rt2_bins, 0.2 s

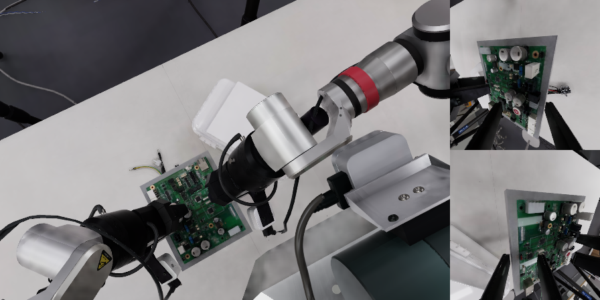R 202 78 184, -5 47 -88, -1 88 47, 42. L 201 202 200, -1 -48 -87, -7 87 -48, 67. Camera 146 102 933, 17 -9 -98, -46 -89 0

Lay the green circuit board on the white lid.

0 132 122 128 128 128 131 147 131 122 128 128 128 131 73
